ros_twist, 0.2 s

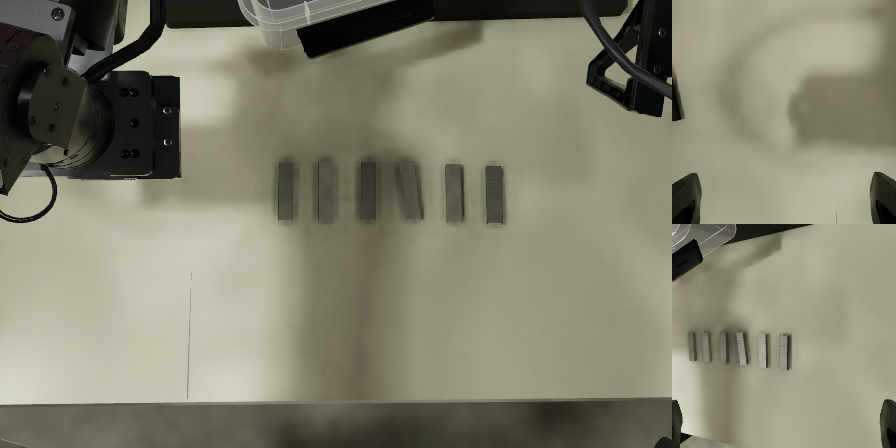R 269 -202 199, 33 34 -88, 0 -93 -36, 98. L 261 178 118, 30 4 -95, 4 -100 -3, 84. Camera 10 17 713, 30 -1 -95, 1 -100 2

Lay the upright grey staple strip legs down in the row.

right_twist: {linear: {x: 0.000, y: 0.000, z: 0.000}, angular: {x: 0.00, y: 0.00, z: 0.00}}
right_gripper: {position: 0.098}
left_twist: {linear: {x: 0.001, y: 0.040, z: 0.012}, angular: {x: 0.02, y: 0.00, z: 0.01}}
left_gripper: {position: 0.085}
